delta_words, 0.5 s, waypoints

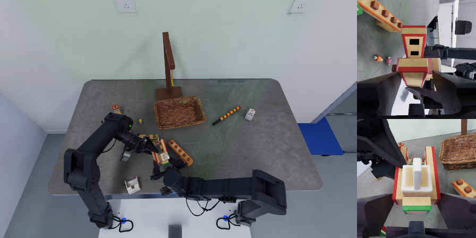R -72 804 315, -51 38 77, 86 30 42, 63. L -103 776 339, 83 45 -32, 41 -89 -19, 45. Camera 955, 1 83 56, 100 -1 0

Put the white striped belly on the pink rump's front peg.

R up 1 tipaway 0 close 41 L left 36 up 2 near 15 tipaway 8 cw 8 tipleft 6 open 4
